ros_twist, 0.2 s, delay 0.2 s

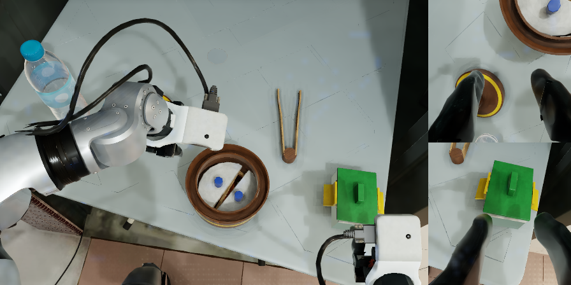R 237 -250 115, 79 -3 -62, 7 -99 14, 34. L 353 50 143, 27 -20 -94, -95 6 -29, 41. Camera 88 -32 681, 43 5 -90, 11 -99 0

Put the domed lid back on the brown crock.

right_twist: {linear: {x: 0.000, y: 0.000, z: 0.000}, angular: {x: 0.00, y: 0.00, z: 0.00}}
right_gripper: {position: 0.034}
left_twist: {linear: {x: 0.034, y: 0.050, z: -0.003}, angular: {x: -0.39, y: -0.09, z: 0.61}}
left_gripper: {position: 0.047}
